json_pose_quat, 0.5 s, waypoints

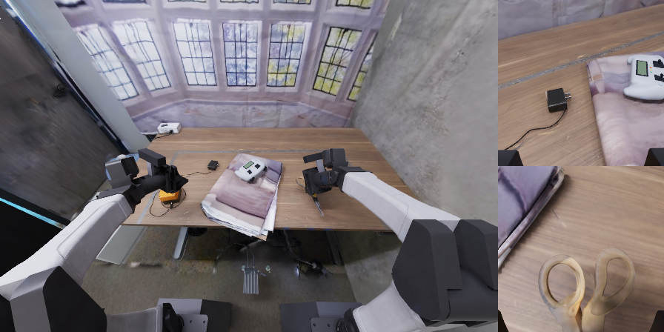R 427 -234 81, 56 14 -82, 27 -96 3, 35. L 416 293 169, 80 -44 -41, -47 -88 3, 30. Camera 58 16 640, 68 3 -73, 2 -100 -2
{"right": {"position": [0.427, -0.234, 0.081], "rotation": [0.029, -0.943, -0.135, -0.302], "gripper": 0.035}, "left": {"position": [0.416, 0.293, 0.169], "rotation": [0.144, 0.817, -0.198, 0.522], "gripper": 0.030}}

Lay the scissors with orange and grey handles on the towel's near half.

{"right": {"position": [0.408, -0.051, 0.108], "rotation": [0.075, -0.927, -0.279, -0.237], "gripper": 0.000}}
